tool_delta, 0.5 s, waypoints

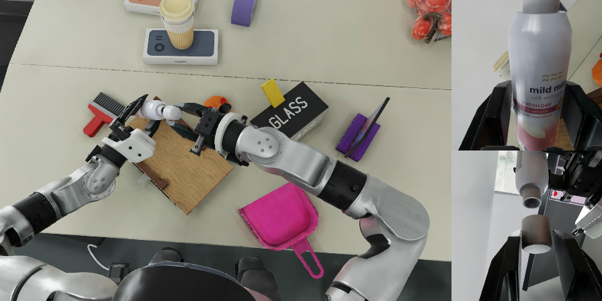R -82 513 253, -83 29 47, -44 18 -88, 24. L -137 585 306, 54 -1 84, 60 71 -37, 36. Camera 728, 0 94 35, 100 0 0

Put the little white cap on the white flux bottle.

R505499506499500501476 L500500500500500500464
